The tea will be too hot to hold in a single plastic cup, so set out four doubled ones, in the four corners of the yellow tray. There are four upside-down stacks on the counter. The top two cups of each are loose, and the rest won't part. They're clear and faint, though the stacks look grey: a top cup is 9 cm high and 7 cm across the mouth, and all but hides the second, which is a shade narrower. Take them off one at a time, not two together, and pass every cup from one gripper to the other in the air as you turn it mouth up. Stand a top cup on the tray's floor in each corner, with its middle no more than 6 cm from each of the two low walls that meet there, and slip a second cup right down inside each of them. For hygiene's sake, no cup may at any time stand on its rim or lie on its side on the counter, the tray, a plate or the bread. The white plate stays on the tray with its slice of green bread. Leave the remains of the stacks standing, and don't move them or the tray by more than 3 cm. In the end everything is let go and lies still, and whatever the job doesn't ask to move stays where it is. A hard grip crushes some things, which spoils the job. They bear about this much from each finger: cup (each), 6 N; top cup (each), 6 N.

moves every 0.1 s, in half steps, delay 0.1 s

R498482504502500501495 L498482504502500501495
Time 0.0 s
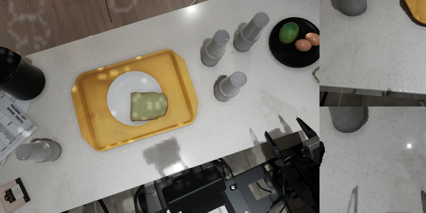C581 R592683265463533587592499539101 L440681197461529587591501541101

R498466510504502502495 L497468507502500501495
R492446518502502501495 L492448514500500500495
R489436524500502500495 L489438519499500497495
R485430539495502498495 L484428537495500496495
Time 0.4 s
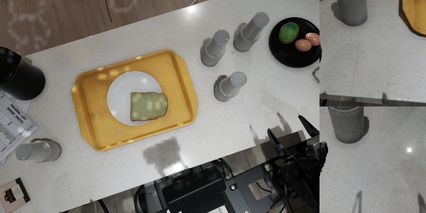C581 R591673268463530588592499539094 L439672199461528588591501541094

R481430548491500496500 L478424549491502496495
R472438562487500494500 L467432564485500493495
R467448569485500493500 L463442573484500491495
R471468570484502493500 L465464574483500490495
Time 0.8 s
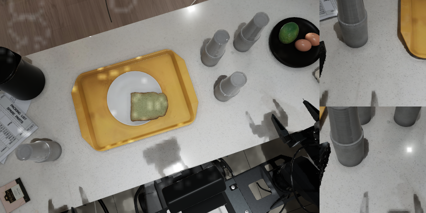C581 R586660278463535586592499540091 L433657210461535585591501541088

R474482567484504493500 L469480569484502491495
R478492558485502493500 L473490560485502493495
R468498551487496494500 L469498560485500493495
R466502552488496492500 L465504563485498493500
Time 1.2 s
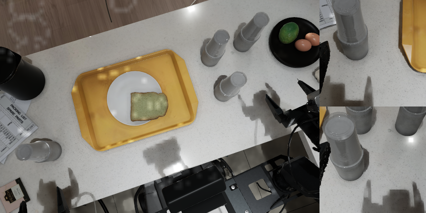C581 R581656290465543583592499540091 L427653223464544582592500540081

R464504541489490495500 L469508554485498493500
R462506522491486496500 L465514548486496492500
R459506508493482497500 L456518548485494493500
R452504498495478498500 L450522543487492494500
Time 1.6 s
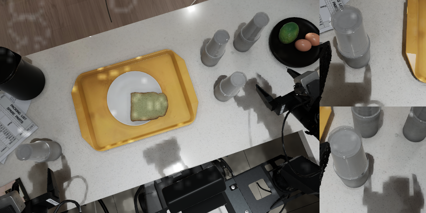C581 R573656294458549577587499549091 L420655233463552577591501542080

R458506496496480498500 L453526536487492494500
R463506494496482498500 L457522527489492495500
R468504494496484498500 L462520522491494496500
R471502496498486499500 L466520518494496495500
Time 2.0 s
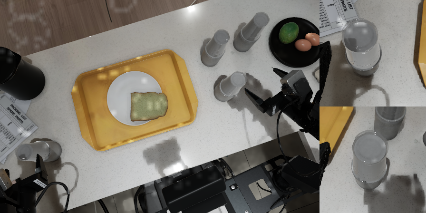C581 R566657293449550570580499560091 L412658239462558572589501546080

R474502495498488499500 L471520516494496495500
R477502496498490499500 L474520515493496497500
R479502497498490499500 L479518513495498498500
R487502501 L488514508
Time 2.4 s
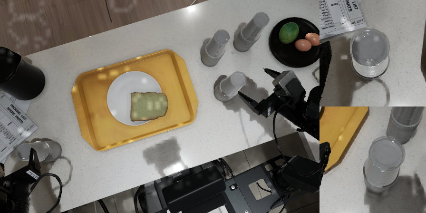C581 R561657292444551565575499566091 L407662242462561569588501548080

R488502501498496499500 L489510506497498497500
R489502500 L489510506
R489502500498496499500 L490510507
R488502501 L493512506496498498500
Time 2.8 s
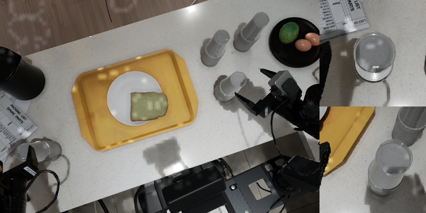C581 R559657292442551563573500568091 L405663243462562568588500548080

R488502503498496499500 L492510507495498498500
R491504500 L495508506
R494504504 L496510505
R491504505499498497500 L496510505
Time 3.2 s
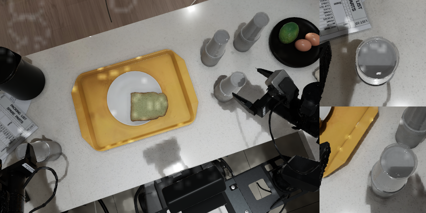C581 R557657292440552561572500570091 L404664245462563567587501549080

R491504505 L496508505
R496502505 L499506502
hold
hold
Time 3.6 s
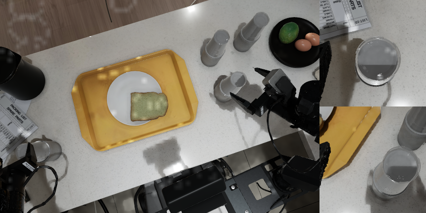C581 R556658292440552560571500571091 L403665245462564567587501549080

hold
L498526504499500497495
L498550505499500497495
L499572502497500497495
L503578497495500496495
L503556497497500497495
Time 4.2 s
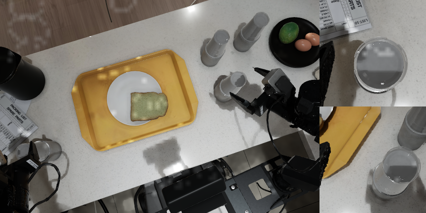C581 R556658292440552560571500571091 L402674247462563567587501549073

L505538498497500497495
L503518499499500497495
L503510499499500497495
L503506499500500500495
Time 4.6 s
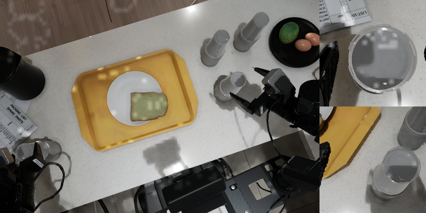C581 R556658292440552560571500571091 L403678246462564567587500549067

L503506499500500500495
L503506497499500497495
L503504499499500497495
L501502498498500499495
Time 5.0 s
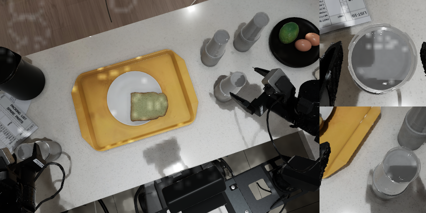C581 R556658292440552560571500571091 L403678246462564567587500549060

L501502498500500500495
L501504498500500500495
L503504499498500499495
L503504499499500497495
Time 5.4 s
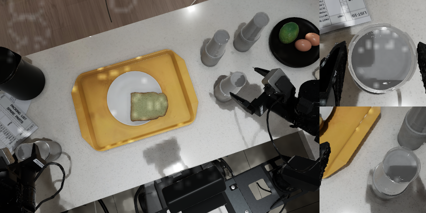C581 R556658292440552560571500571091 L403678246462564567587500549055

L502502501501500498495
L501504498500500500495
R479496502493502506500 L501484498498500499509
R458494505489504510500 L501464498
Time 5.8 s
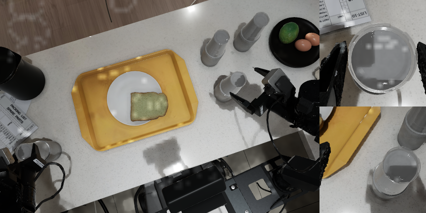C581 R556657293441553561572502569091 L403678246463564567587500549054

R443494505485502515500 L501442498
R443496505482502516500 L499420502
R461496504486502511500 L497434501
R463496505488502512500 L497436501
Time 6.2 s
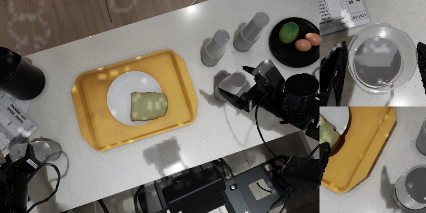C581 R546656294437553557573516566091 L403667246463565567587500549055

R460494506485504515500 L501432498
R461496504486502511500 L497430501
R456496505485502513500 L519444517506498492500
R451498507482504516500 L542460534508498482500
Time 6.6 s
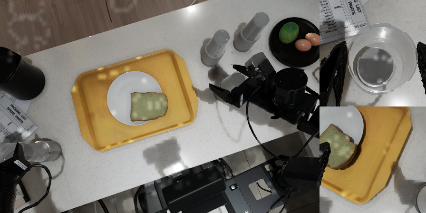C581 R540655296434553554573530561091 L404656247464565566586497550055

R463500505488502512500 L541474531507502485500
R465498504491502511500 L544488535505502485500
R462496503487504514500 L552498541505498478500
R459494504487504514500 L562500548506502476500
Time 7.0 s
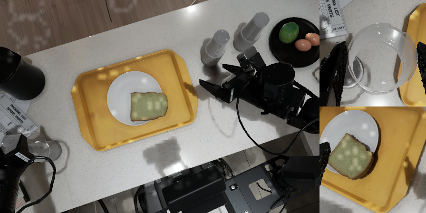C581 R533655297431552551572542555091 L412651254470565570584484551055

R459498504485502513500 L564500548506502476500
R458498505485502515500 L564502548506500476500
R458498505487502514500 L562502548505502478500
R458498505487504514500 L563504546505502478500
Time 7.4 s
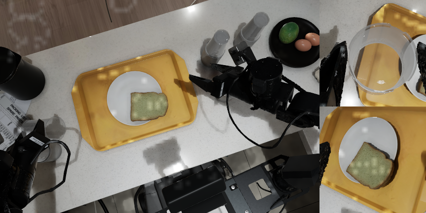C581 R526655299428550548570554548091 L424651263480566573580468551055

R457496503485504513500 L565504546506500476500
R459496504485502513500 L563506546505500478500
R457498503485502515500 L563506546508500477500
R455500504485504515500 L565506546509500475500
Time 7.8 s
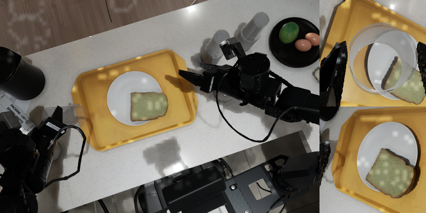C581 R518654300425548546565565538091 L435652271490565575572453551055

R459498504488502512500 L556506541505500478500
R455498504485502515500 L556506541506500476500
R447496505480506520500 L559504544510498472500
R441498504480506520500 L558506541510498467500
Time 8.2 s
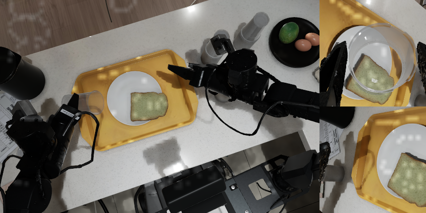C581 R510653302422545544559576527091 L446652280499561579561437549055

R437500503480504520500 L556508536508500467500
R442500502479504521500 L548508530510498467500
R447500500478504521500 L545508527510498467500
R454500499478506519500 L539510520508498468500
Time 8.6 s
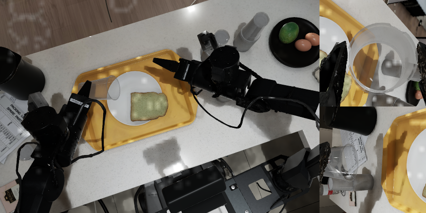C581 R500653303418540541548587512091 L455651287511552585542420543055

R457498498480506520500 L536510518508498468500
R462498496480506520500 L530508516509498469500
R468500494480504520500 L527510514509498469500
R479500493488502512500 L516510507505500480500
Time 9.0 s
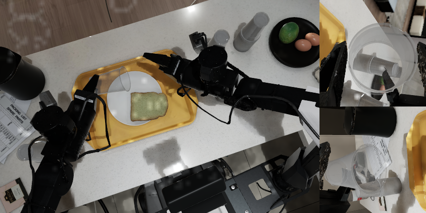C581 R493653303415534540536593496091 L461651290519541589521410537055

R483500494488502512500 L515510505504500482500
R481498494484504517500 L515506507506498476500
R484498493488502512500 L514508504504498482500
R484502491488502512500 L514510504503498479500
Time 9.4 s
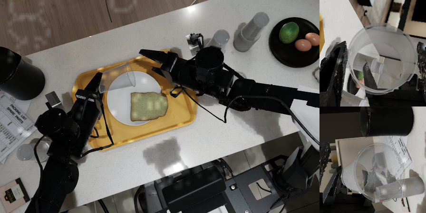C581 R490652303413530540527595487091 L463652292524535591509406534055

R483500490484504517500 L515506507506498472500
R486502492488502512500 L511510505505498480500
R489504491486502511500 L510512502503498484500
R487500490483504514500 L512508503505498480500
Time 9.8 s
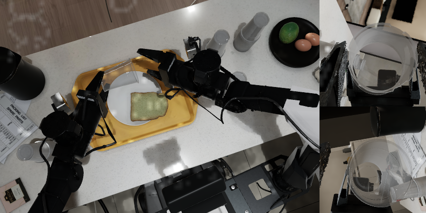C581 R488652303412525540517596476091 L465651293526526593493405529055

R489500491491502509500 L508508501503500488500
R493502492 L504510500
R498502495 L503506499
R499500493 L503504499
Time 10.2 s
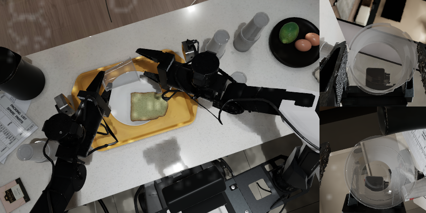C581 R487652302411523540513595473091 L466652293527523593488405527055

R498500495 L503504499
R498498495 L503504499
R498498495 L501504498
R498498495 L501504498
R498498495
R498498495
R498498495
R499498497
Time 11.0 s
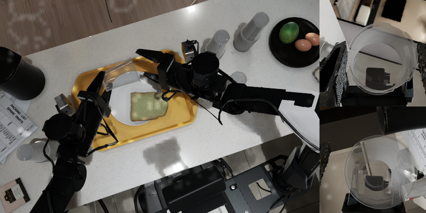C581 R487652302411523540513595473091 L466652293528523593488405527055

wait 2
R488496492500500500495
R477494488500498500495
R468498483500498500495
R467502485498500499495
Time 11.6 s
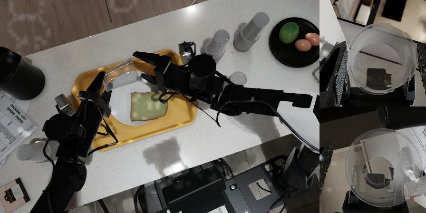C581 R484651300411523540513595473086 L466652293528523593488405528055

R478504490498500499495
R491502496500500500495
R500502500500500500495
R500500500500500500495
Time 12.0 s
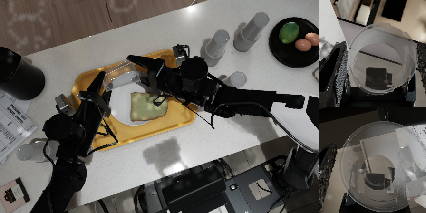C581 R481652299411524539513595472078 L466652293528523593488405528055

R499498502500500500495
R500498500500500500495
R500500500500500500495
R500500500500500500495
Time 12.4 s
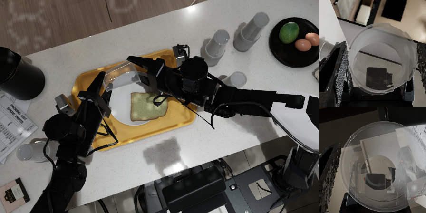C581 R481652299411524539513595472072 L466653293528524593488405528055

R500500500500500500495
R500500500500500500495
R500500500500500500495
R500500500500500500495
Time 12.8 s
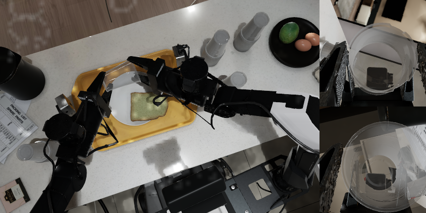C581 R481652299411524539513595472070 L466653293528524593488405528055

R500498500500500500509 L498500499500500500520
L496500498500500500520
R514502508503498497500 L479500488498500504512
R529504518508496493500 L459502479496500509500
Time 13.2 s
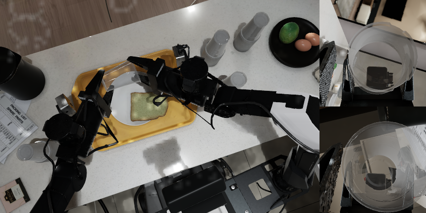C581 R481652299411524539514595473070 L466653293529524593488405528074

R534508526513496486500 L439502466494500519500
R535506529517496481500 L433500459493502525500
R525504522514496484500 L443500466495500522500
R522504523513496486500 L443502466495498522496
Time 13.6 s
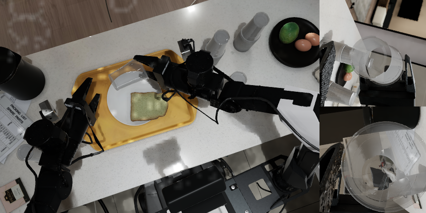C581 R487655302413531538526595483070 L455654286526532591502405533074

R523506528516494483500 L441504460491502525500
R522506525514496484500 L448502464494500519500
R521508527514496484500 L446502465494498519500
R519512526516492483500 L440504458493502525500
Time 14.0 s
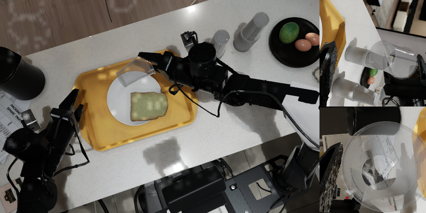C581 R490658306415537537538592495070 L446656279523540588517409537071

R517510525513496486500 L447504463493500521500
R517512525514496484500 L446498465495498520500
R516518527517494481500 L442502459494502524500
R513518525513496486500 L447502463493500521500
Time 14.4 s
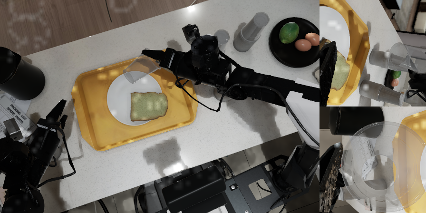C581 R493659311418542538549587508070 L435657271519548586532415541071

R514522524512494483500 L447502463495498522500
R515524526515492481500 L442504459494500524500
R511518525514496484500 L448504464494498519500
R513522525514496482500 L447506463492500523500
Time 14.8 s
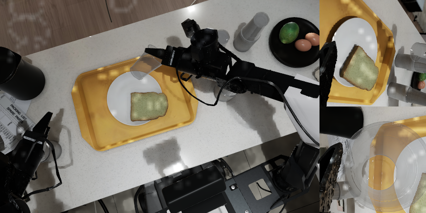C581 R495663314421548538557580519070 L425659264512554583544422545071

R514528528519492478500 L444508458491502529500
R517534536520492474500 L441508456491500531500
R515536535520494474500 L448506459490500533500
R513538534522494475500 L454506466490500533500
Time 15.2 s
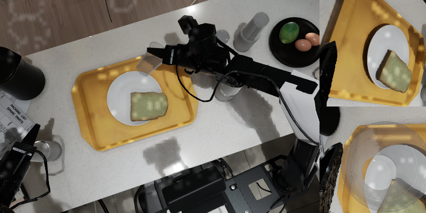C581 R498668320427554541568565534070 L416661256502561579561436548071

R512538532522492475500 L459506469491502531500
R512538527520492474500 L466508474491502531500
R511534525520492474500 L469508475490502533500
R508530521520492476500 L477508479490504533500
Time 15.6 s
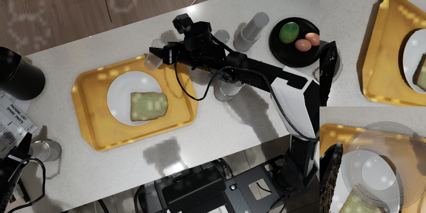C581 R499675324434560545575545549070 L409662251490565575575455549071

R507528519520494476500 L479510479489502530500
R506518511511496485500 L488506488494500517500
R503516508511496485500 L493506492494502517500
R503514508517494481500 L490508489491504525500
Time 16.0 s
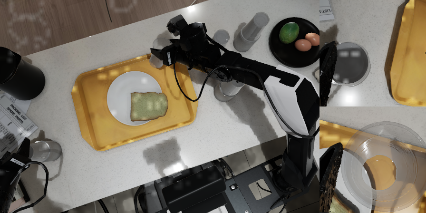C581 R501679327440563550578529556070 L405664248479567571581471551071

R502514505513494486500 L495506491494504519500
R499514502514494484500 L498506495495504520500
R500514504518492480500 L494508493492504527500
R497512501511494485500 L500508496494504517500
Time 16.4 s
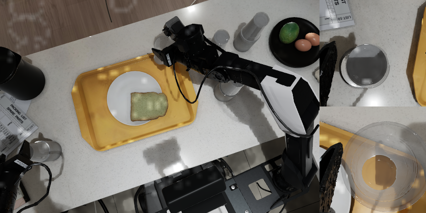C581 R502681329446564555577511562070 L403666247469566568586488550071

R498512499510496487500 L503508497495504515500
R500512500514494484500 L499508497493504521500
R496508498509496491500 L503506499494502513500
R498508499 L504502500
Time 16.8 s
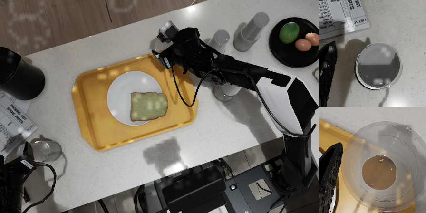C581 R501682329450564558576500565070 L402667246463565566587499549071

R500504500
hold
hold
R501518498 L503516497
R502536495 L504534495
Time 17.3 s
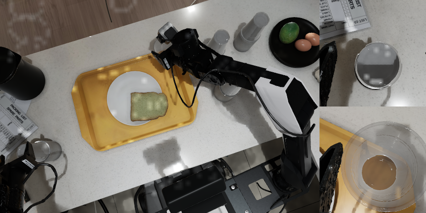C581 R501683329450563559576500565070 L403667246463564567587500549071

R505554494 L504550495500502500495
R504560495 L502556496498502499495
R503554497 L502552496498500499495
R504546500 L501546498496500498495
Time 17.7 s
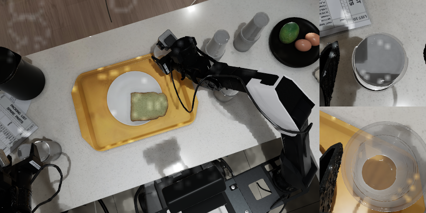C581 R501693327450564559576500565070 L403676246462563567587500549066

R505532502 L503532499498502499495
R503522503 L500522500498500499495
R501510503500500500517 L500512500498500499495
R503504503500500500517 L500506500498500499495
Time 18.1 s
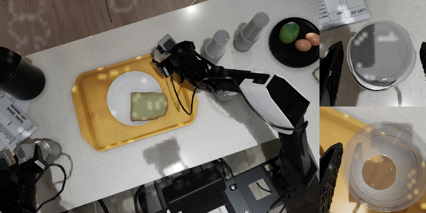C581 R501697327450564559576500565077 L403680245463564567587500549059

R503502503500500500509 L500504500500500500495
R503502503 L500504500500500500495
R503502503 L500504500500500500495
R503502503 L500502500498500499495
